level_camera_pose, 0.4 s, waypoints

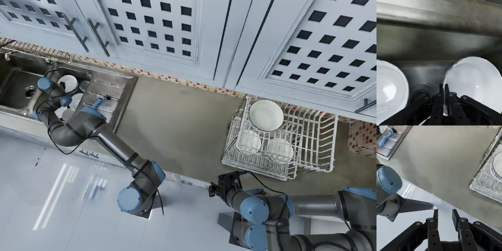R 127 976 77, -27 89 36, 95 19 25, 32. L -906 1337 750, -24 91 35, 30 -27 92, 5. Camera 1261, 0 94 34, 100 0 0
R532744269473589536595519525032 L273834438476591535530473592005

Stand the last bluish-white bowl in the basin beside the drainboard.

L273840439476591534528473592000
